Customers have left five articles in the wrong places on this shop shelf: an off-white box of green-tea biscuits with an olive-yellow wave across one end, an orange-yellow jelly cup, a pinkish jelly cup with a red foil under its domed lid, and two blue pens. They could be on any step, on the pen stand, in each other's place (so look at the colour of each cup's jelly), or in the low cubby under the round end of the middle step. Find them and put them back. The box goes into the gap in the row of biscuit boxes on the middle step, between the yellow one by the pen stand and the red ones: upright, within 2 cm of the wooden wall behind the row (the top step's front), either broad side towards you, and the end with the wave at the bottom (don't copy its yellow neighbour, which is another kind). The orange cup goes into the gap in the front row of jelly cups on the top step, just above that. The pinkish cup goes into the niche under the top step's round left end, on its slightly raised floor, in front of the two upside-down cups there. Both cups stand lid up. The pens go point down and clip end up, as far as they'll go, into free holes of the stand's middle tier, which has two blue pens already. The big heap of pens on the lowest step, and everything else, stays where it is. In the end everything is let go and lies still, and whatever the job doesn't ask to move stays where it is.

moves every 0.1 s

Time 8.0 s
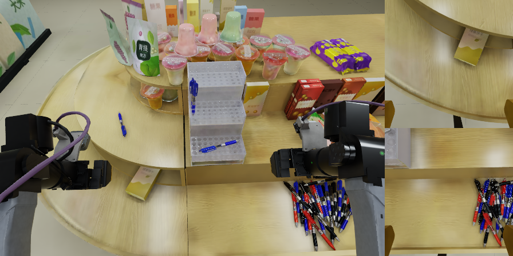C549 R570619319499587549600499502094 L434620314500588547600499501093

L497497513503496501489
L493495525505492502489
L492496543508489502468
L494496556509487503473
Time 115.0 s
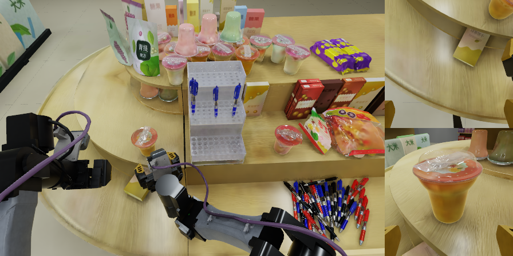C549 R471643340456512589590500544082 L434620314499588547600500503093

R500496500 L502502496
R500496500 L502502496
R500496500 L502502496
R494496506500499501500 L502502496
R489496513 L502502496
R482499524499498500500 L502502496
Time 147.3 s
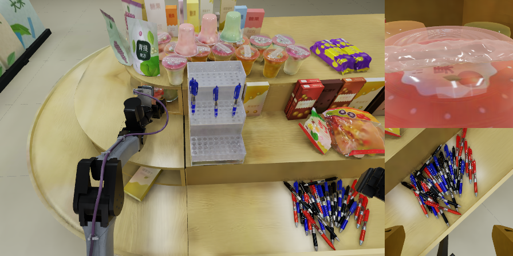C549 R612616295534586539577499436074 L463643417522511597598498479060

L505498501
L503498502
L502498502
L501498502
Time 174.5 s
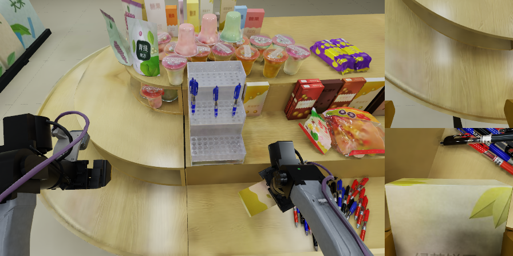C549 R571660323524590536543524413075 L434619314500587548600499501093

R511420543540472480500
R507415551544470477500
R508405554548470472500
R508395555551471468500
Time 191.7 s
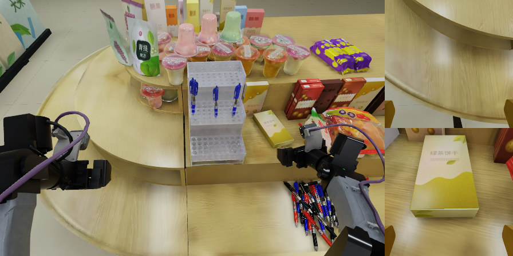C549 R588647354479549585597498525092 L434620314500588548600499501093

R502493510506499498500
R501497507503499499500
R501497507503499499500
R501497507503499499500
R501496508504499499500
R501496508504499499500
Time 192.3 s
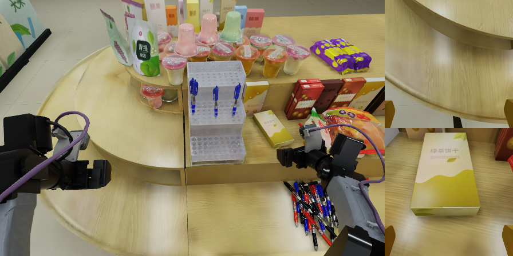C549 R588648354479550584597498525092 L434620314500588548600499501093

R501495508504499499500
R501493508505499498500
R501493508505499498500
R501493508505499498500
R501493508505499498500
R501493508505499498500
R501492507505499498500
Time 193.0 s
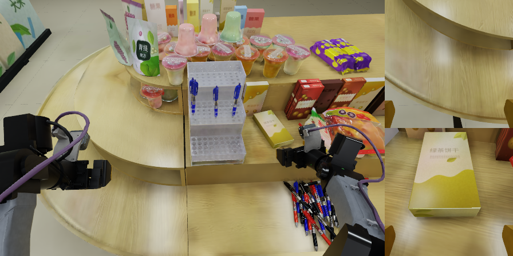C549 R588648355479549584597498526092 L434620314500588548600499501093

R501492506504499499500
R501493504503499499500
R501494503
R501494503
R501494503
R501494503
R501493503
R501493503
R501493503
R501493503
R501493503
R502500506501505500500
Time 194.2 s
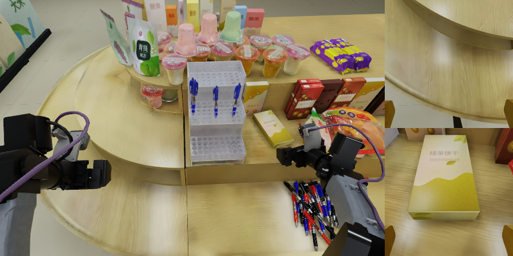C549 R588647356478548585596497526092 L434620314500588548600499501093

R504506508500510500500
R501511511499511501500
R499516510497512501500
R501514514498510501500
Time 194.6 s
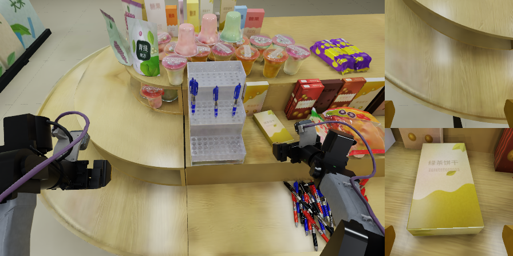C549 R586647360482547587597497522092 L434620314500588548600499501093

R503507519500509500500
R506507520500507500500
R506506520501506500500
R506503516501506499500
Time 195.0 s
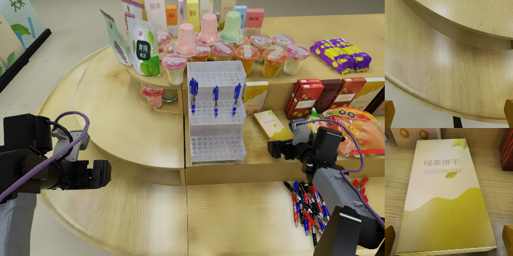C549 R585652365483548586598498520092 L434620314500588548600499501093

R505502512501505499500
R506499508501505499500
R507497506501505499500
R504503500499503500500
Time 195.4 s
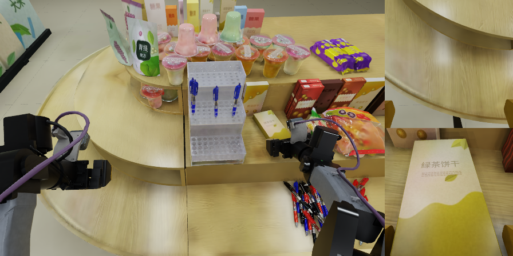C549 R585652367484548586598498519092 L434620314500588548600499501093

R500510495497501501500
R500510495496501501500
R500510495497501501500
R500510495497501501500
R500510495497501501500
R500510495497501501500
R500510495497501501500
R500510495497501501500
R500507497497501501500
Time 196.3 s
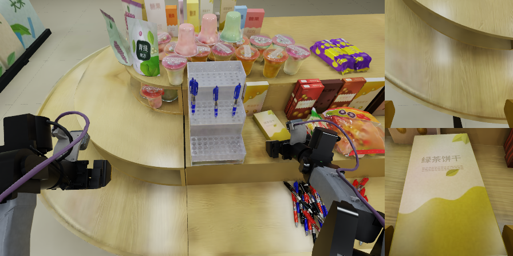C549 R584654366483549586598499519092 L434620314500588548600499501093

R500504498
R501502499
R501502499
R501502499
R501502499
R501503499
R501502499
R501502499
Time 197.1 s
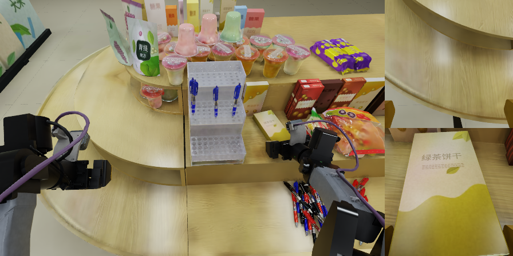C549 R584655366483549585598499519092 L434620314500588548600499501093

R501502499
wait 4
R500501500
R500500500500500500500
R500499501501500500494
R500499501501500500494
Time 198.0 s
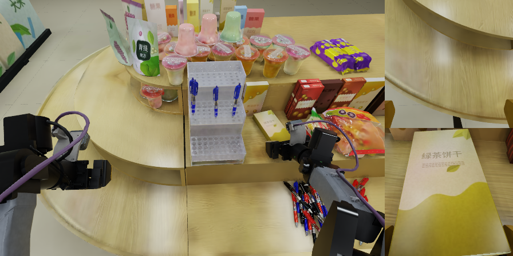C549 R584655366483550585598500519091 L434620314500588548600499501093

R500499501501500499488
R500499501501500499488
R500499501501500499488
R500499501501500499488
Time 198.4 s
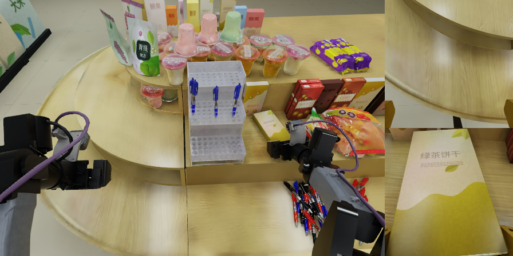C549 R584655366483550585598500519080 L434620314500588548600499501093

R500499501501500499494
R500499501501500500494
R500499501501500500494
R500499501501500499504
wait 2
R501496493500502499500
R501492485500504499500
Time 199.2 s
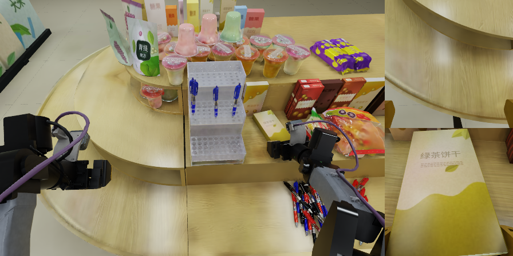C549 R584655365484550585598500519080 L434620314500588548600499501093

R500488479502506499500
R500485475504508498500
R497486471504510499500
R495488468504512499500
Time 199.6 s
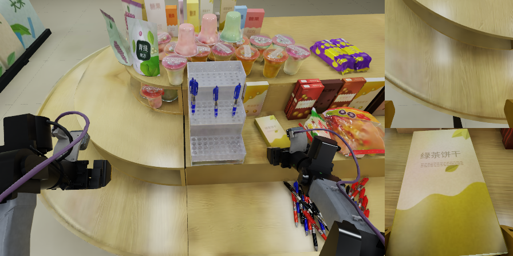C549 R582655357489550586599500512080 L434620314500588548600499501093

R493493463501513500500
R492498460499513500500
R493497464499511500500
R494497468500510500500
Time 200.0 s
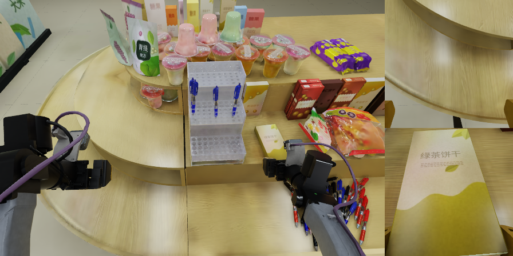C549 R577655345497550587600500504080 L434620314500588548600499501093

R497495477502508500500
R500493485505506499500
R502494490504504499500
R502495492504503499500
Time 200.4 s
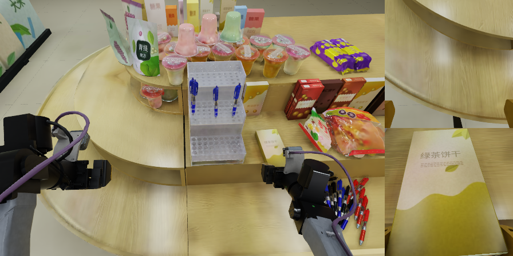C549 R576655340500549587600500500080 L434620314500588548600499501093

R502494495503502499500
R502493497503502499500
R501495498501500500500
R499496498499499500500
R499496498
R500496499
R500496499
R500496498
R499496498
R500496498
R500496499
R500496499
R500496499
R500496499
R500496498
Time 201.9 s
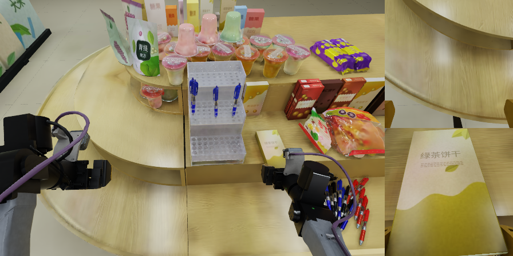C549 R576655340501549587600500499080 L434620314500588548600499501093

R500496499
R500496499
R500496499
R500496499
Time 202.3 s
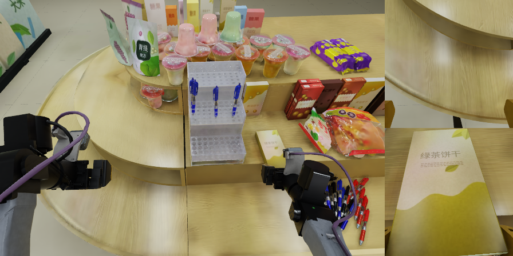C549 R576655340501549587600500499080 L434620314500588548600499501093

R500498500
R500499501
R500499501501500500514
R500499501501500500514
R500499501501500500510
